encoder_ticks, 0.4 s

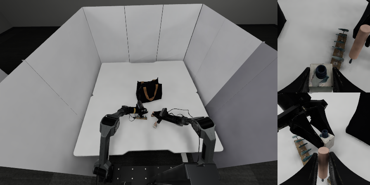R joints 16 121 -52 -52 -54 20, 405 -49 102, 49 81 -33, 85 -53 -1, 13. L joints -15 131 -82 94 -45 -55, 449 20 72, 25 -81 -53, -96 -29 0, 27. Camera -56 78 963, 63 0 -78, -1 -100 -2
2227,3426,1459,1452,1434,2271,13,1879,3534,1119,3118,1538,1424,27

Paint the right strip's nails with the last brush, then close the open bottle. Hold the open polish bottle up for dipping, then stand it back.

2220,3432,1451,1443,1432,2269,0,1879,3534,1119,3118,1538,1424,0
